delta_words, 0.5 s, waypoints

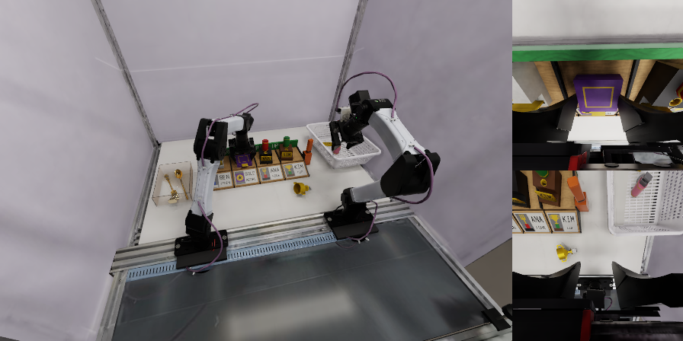R 361 526 725, -10 83 55, 98 -1 20, 67. L -68 693 841, -5 95 32, 98 -2 19, 78. Camera 756, 0 68 74, 100 0 0

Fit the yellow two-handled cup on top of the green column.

R left 60 down 60 near 20 tipnear 1 ccw 41 tipright 6 open 22 L up 25 near 10 tipaway 1 tipleft 1 open 11
